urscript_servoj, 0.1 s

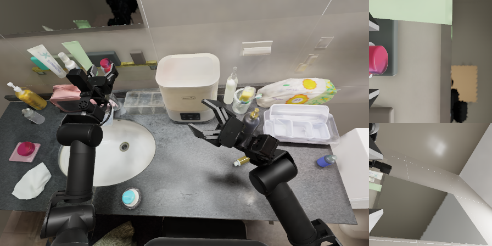R joints -6 -19 23 -120 -22 -12 32, 390 18 392, 32 82 48, 84 -48 26, 67. L joints -22 33 0 -94 33 20 4, 661 406 306, 100 4 2, 4 -100 1, 75. Camera 153 3 792, 46 11 -88, 6 -99 -10
servoj([-0.0964, -0.3304, 0.4002, -2.0881, -0.3882, -0.2013, 0.5608]) # right
rq_move(95) # right
servoj([-0.3878, 0.5748, 0.0025, -1.6335, 0.5763, 0.3438, 0.0732]) # left
rq_move(75) # left

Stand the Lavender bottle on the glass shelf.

rq_move(94) # right
servoj([-0.2873, 0.6194, 0.0821, -1.8196, 0.6410, 0.4343, 0.1202]) # left
rq_move(72) # left
